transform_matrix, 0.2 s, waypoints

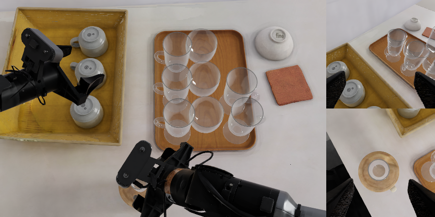R 146 18 201, 24 40 -88, 85 -52 0, 74. L 381 157 250, 61 -59 -53, -70 -72 0, 94. Camera 12 -9 863, 40 0 -92, -2 -100 -1
right matrix: 0.463 0.852 0.243 0.146 0.752 -0.523 0.401 0.018 0.469 -0.003 -0.883 0.201; gripper: 0.074
left matrix: 0.384 -0.697 0.605 0.381 -0.371 -0.717 -0.591 0.157 0.846 0.002 -0.534 0.250; gripper: 0.094

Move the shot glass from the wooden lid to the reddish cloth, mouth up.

right matrix: 0.463 0.853 0.242 0.148 0.752 -0.522 0.402 0.022 0.469 -0.004 -0.883 0.191; gripper: 0.068
left matrix: 0.383 -0.699 0.604 0.381 -0.371 -0.715 -0.592 0.157 0.846 0.003 -0.534 0.250
